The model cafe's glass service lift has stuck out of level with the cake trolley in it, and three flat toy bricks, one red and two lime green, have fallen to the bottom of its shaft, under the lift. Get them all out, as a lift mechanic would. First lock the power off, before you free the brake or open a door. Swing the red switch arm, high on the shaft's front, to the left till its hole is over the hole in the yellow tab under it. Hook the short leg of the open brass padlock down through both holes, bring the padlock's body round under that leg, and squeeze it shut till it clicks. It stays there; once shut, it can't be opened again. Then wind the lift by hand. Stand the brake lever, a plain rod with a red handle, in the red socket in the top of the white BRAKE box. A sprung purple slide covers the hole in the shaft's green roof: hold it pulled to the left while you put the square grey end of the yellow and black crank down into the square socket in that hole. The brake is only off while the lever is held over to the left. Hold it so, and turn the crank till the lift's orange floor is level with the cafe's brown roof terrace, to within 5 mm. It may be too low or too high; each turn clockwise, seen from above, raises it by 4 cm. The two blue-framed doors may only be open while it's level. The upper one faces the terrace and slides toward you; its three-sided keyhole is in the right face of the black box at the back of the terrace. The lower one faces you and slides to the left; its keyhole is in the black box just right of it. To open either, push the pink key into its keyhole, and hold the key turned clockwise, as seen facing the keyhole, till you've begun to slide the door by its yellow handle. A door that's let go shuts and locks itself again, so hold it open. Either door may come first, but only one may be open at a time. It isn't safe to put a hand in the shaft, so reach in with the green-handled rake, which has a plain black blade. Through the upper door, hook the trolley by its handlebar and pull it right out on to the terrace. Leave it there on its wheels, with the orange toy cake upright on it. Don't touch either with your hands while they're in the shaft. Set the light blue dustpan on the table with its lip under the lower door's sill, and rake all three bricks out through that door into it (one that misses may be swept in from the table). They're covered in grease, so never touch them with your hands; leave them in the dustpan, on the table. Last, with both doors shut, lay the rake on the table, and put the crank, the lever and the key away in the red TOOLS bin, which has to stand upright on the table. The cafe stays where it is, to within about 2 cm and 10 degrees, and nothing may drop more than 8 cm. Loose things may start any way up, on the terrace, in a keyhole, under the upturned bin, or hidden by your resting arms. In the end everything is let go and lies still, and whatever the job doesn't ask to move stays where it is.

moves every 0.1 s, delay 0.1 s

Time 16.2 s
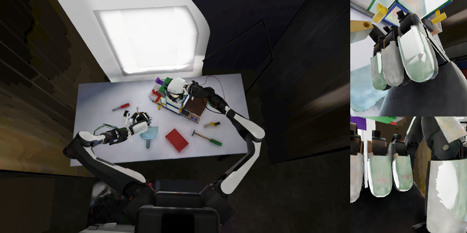C570 R493737364445565448576514437000 L449761351502563578600500497041

R460472515504492493500 L519478507502511500490
R462469516503493492500 L525475507503514500490
R464467518503494491500 L531472506504516499490
R470467516502493493500 L533471507506516499490
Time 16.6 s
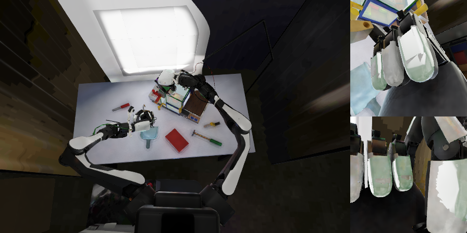C570 R484729372456572446582507443000 L460754351518563576597500477041

R474468513501493495500 L533474508506515498490
R480477506500495497500 L523486510504509498490
R485485501501496499500 L513497509502504499490
R489491498500497500500 L507504508
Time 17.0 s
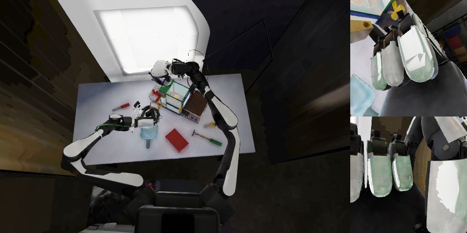C570 R479720378464575444585502448000 L469746353531559575592500461041

R494494500500498500500 L506505507
R497495502 L506505507
R498495502500499499500 L506505507500500499490
R499496502 L504503505
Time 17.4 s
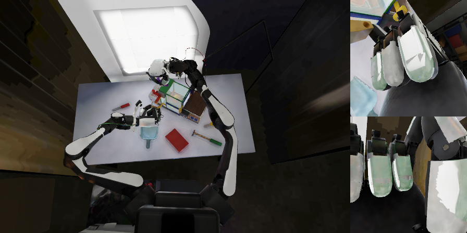C570 R477718378466575443587501450000 L471748355532559575592501460041

R497497500 L503502503
R497498499 L502501502
L502501502
L502501501
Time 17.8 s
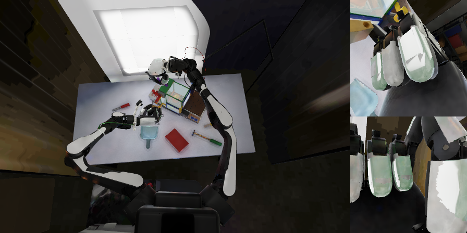C570 R477717378467575443587501451000 L471748356532558575592501460041

L502501501
L502501501
L502501501
L502501501
L501501501
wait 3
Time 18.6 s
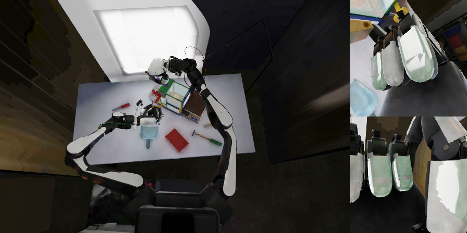C570 R477717378467575443587501451000 L472748356532558575592500460041

L502502503
L504503504500499501490
L506504505
L507504504500499501490
L505502502
